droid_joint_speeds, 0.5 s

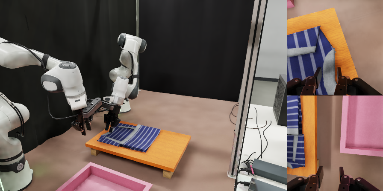R joints 4 -43 27 -158 33 120 8, 283 -305 257, 0 21 -98, -1 -98 -21, 35. L joints -12 23 -52 -137 3 168 46, 216 -19 110, -11 -40 -91, -96 29 -1, 34. Camera 948 -1052 768, -40 86 -32, 91 42 0

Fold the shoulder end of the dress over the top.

[0.00, 0.00, 0.00, 0.00, 0.00, 0.00, 0.00, 0.61, 0.03, 0.03, -0.02, 0.00, 0.07, 0.01, -0.05, 1.00]
